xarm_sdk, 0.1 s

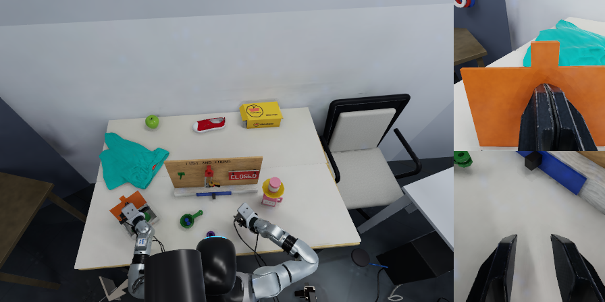R 302 -84 65, 58 57 -58, 71 -71 0, 29. L 354 397 117, 77 61 -18, 63 -78 1, 0. Camera -82 -23 1177, 55 -2 -84, -5 -100 -1
right.set_servo_cartesian([302.4, -84.1, 64.7, 179.7, -54.8, 45.2])
right.set_gripper_position(312)
left.set_servo_cartesian([353.8, 396.9, 116.8, 178.4, -79.3, 40.3])
left.set_gripper_position(0)

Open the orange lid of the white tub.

right.set_servo_cartesian([302.4, -83.9, 64.7, 179.7, -54.7, 45.2])
right.set_gripper_position(318)
left.set_servo_cartesian([353.0, 394.8, 117.7, 179.0, -79.3, 39.6])
